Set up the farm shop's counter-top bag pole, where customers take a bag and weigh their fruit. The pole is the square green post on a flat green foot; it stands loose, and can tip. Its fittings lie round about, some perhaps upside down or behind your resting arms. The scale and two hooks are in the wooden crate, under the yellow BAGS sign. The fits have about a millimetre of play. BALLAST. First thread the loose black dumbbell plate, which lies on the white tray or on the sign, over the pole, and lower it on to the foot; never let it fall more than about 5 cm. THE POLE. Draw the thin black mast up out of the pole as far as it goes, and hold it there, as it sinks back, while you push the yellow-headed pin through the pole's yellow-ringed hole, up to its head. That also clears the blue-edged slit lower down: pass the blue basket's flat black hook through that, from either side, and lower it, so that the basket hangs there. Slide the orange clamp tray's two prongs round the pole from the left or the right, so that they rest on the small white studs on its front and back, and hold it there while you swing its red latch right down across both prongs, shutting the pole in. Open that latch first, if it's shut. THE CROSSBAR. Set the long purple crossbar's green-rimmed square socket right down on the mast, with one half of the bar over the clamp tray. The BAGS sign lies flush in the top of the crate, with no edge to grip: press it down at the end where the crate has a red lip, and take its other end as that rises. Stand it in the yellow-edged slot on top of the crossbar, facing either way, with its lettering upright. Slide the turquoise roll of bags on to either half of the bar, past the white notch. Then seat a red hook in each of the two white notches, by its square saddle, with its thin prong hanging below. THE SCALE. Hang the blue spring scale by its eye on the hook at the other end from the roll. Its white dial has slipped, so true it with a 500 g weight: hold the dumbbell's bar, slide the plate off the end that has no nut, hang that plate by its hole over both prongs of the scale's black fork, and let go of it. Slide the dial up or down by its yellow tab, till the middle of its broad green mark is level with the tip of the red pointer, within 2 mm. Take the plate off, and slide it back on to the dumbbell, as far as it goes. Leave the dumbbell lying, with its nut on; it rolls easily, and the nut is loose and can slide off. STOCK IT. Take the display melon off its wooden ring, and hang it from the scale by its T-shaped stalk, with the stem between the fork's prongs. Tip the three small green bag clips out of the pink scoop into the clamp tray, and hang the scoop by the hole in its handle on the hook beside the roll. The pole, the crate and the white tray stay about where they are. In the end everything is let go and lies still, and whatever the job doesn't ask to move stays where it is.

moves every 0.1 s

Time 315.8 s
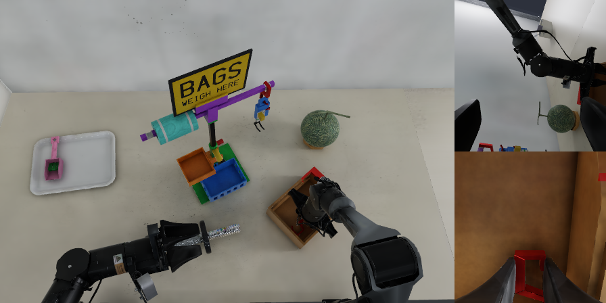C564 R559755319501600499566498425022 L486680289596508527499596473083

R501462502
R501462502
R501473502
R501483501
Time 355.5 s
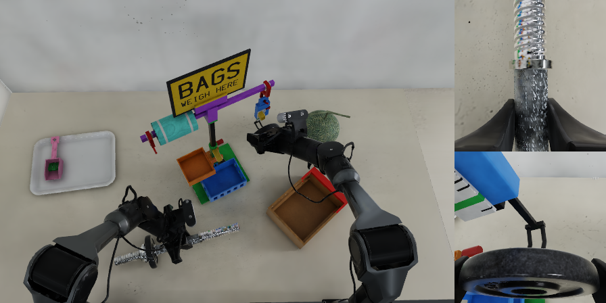C564 R524718370438555556579544543096 L473752301544589487525474407024

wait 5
R501500500500500499490
R502500500500500498490
R502500501
R503499501500500497490
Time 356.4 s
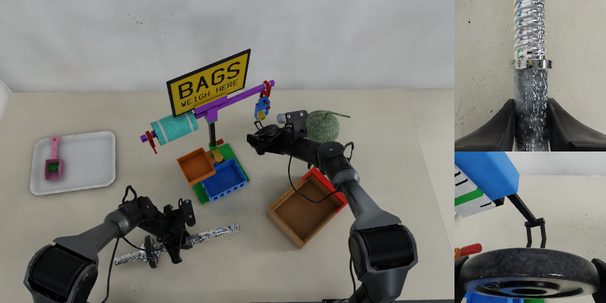C564 R524718369439556555579543544096 L473752301544589487525474407024

R503498502500500497490
R503497503500501497490
R502495504
R502495504
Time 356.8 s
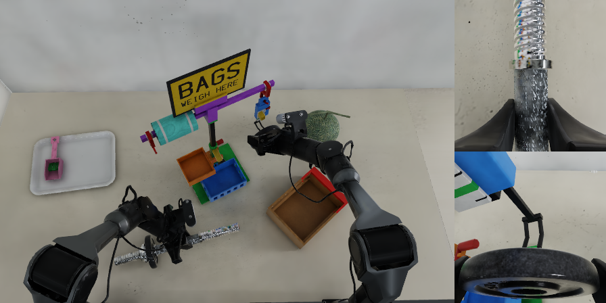C564 R525719369440558554580542543096 L473752301544589487525474407024

R502495504
R502495505
R502496504
R502497503
